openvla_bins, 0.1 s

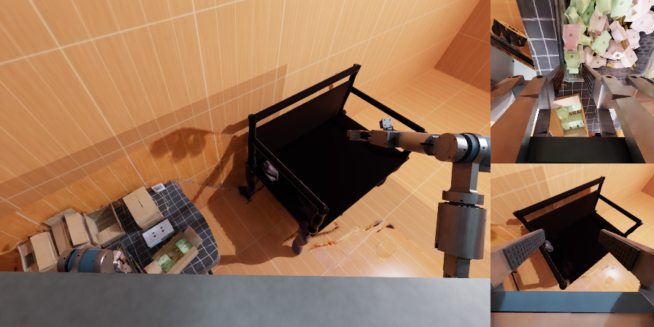R 407 -106 814, 0 -21 98, 100 1 0, 93. L -445 436 867, -4 56 83, -57 -69 44, 33. Base. Camera 1048, 0 -61 -79

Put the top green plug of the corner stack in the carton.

128 128 128 128 128 128 253 128 129 129 128 128 128 97 128 128 128
